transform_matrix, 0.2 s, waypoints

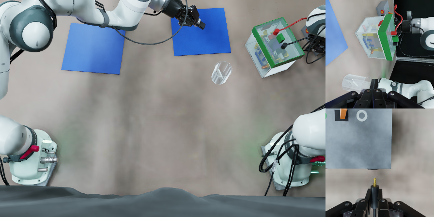R 449 -670 60, -1 0 -100, -94 -33 1, 14. L 468 -158 201, -33 -87 -36, -12 -34 93, 0. Camera -172 1 1146, 29 0 -96, 1 -100 1
right matrix: 0.329 -0.944 -0.008 0.449 -0.944 -0.329 0.005 -0.670 -0.007 0.006 -1.000 0.060; gripper: 0.014
left matrix: 0.934 -0.121 -0.335 0.468 -0.356 -0.338 -0.871 -0.158 -0.008 0.933 -0.359 0.201; gripper: 0.000

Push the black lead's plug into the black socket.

right matrix: 0.331 -0.944 0.005 0.455 -0.944 -0.331 -0.004 -0.675 0.006 -0.004 -1.000 0.047; gripper: 0.000
